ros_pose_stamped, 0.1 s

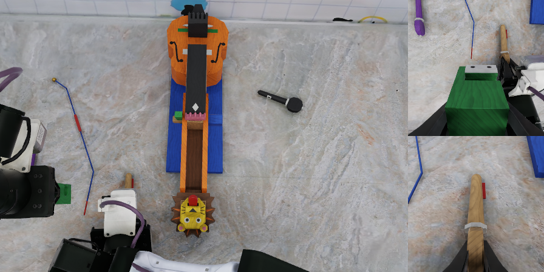R 258 139 20, 79 5 -61, 6 -100 0, 11. L 229 237 216, 32 -11 -94, 1 -99 12, 42. Camera 1 8 841, 47 -2 -88, 1 -100 2
right_pose: {position: {x: 0.2584, y: 0.1388, z: 0.0200}, orientation: {x: -0.897, y: -0.029, z: -0.440, w: 0.014}}
right_gripper: {position: 0.0107}
left_pose: {position: {x: 0.2287, y: 0.2366, z: 0.2162}, orientation: {x: 0.985, y: 0.014, z: 0.164, w: 0.058}}
left_gripper: {position: 0.0419}

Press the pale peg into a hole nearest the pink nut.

right_pose: {position: {x: 0.2551, y: 0.1383, z: 0.0607}, orientation: {x: -0.898, y: -0.033, z: -0.439, w: 0.016}}
right_gripper: {position: 0.0000}
left_gripper: {position: 0.0000}
